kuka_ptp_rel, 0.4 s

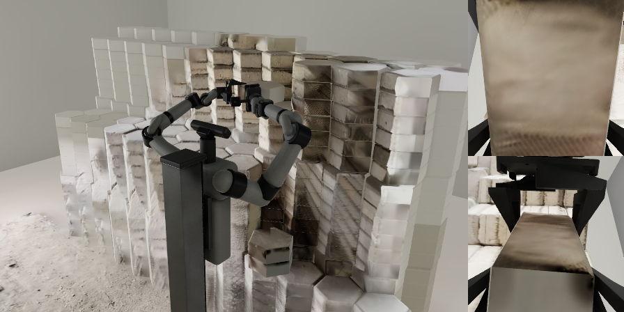R joints 27 161 103 -104 58 8 -2, 491 177 1320, 56 83 -1, -5 5 100, 75. L joints 24 109 70 -101 40 -34 -25, 537 240 1321, 71 -71 4, 4 -1 -100, 74. Torso joints 546. Base. Camera -1055 -1058 1740, 71 61 -34, 65 -76 0

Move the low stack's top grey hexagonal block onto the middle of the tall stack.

R: GRIP(32.5)
L: GRIP(31.7)
SET_base({forward 19.7, left 0.0, turn_left 0.00})
